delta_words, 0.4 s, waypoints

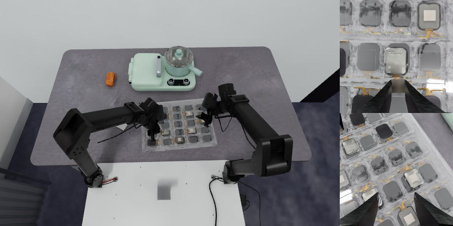R 156 790 433, -57 79 23, 37 0 93, 43. L -44 864 373, 40 91 5, 13 -1 -99, 16. Camera 916, 1 88 48, 100 -2 0

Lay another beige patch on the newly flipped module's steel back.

R right 0 tipaway 0 L right 2 up 1 away 1 tipaway 0 close 6
